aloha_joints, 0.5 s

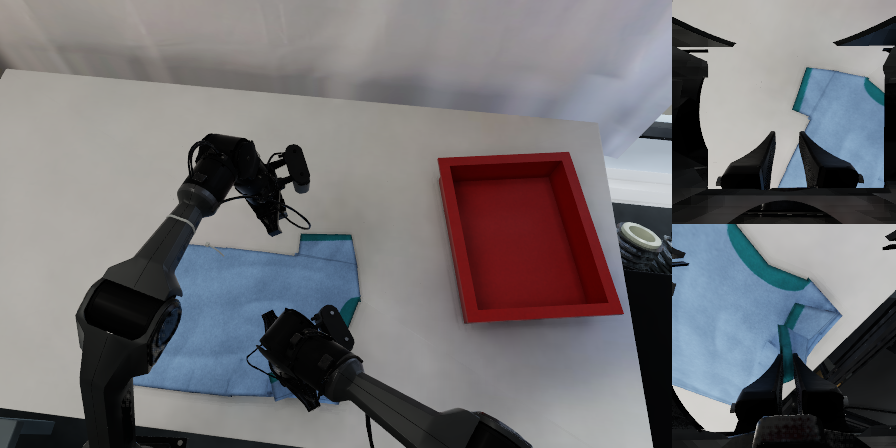R joints 62 116 -90 6 64 116, 181 75 104, -2 5 -100, -82 -58 -1, 12. L joints -19 123 -110 -13 68 52, 467 143 133, 15 -23 -96, -92 -40 -5, 31. Camera 76 -12 893, 43 5 -90, 11 -99 0
[-0.336, 2.142, -1.914, -0.224, 1.180, 0.907, 0.31, 1.079, 2.020, -1.571, 0.104, 1.119, 2.020, 0.12]

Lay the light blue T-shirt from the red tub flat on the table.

[-0.404, 2.384, -2.252, -0.289, 1.242, 0.957, 0.33, 1.023, 2.145, -1.723, -0.016, 1.155, 2.037, 0.30]
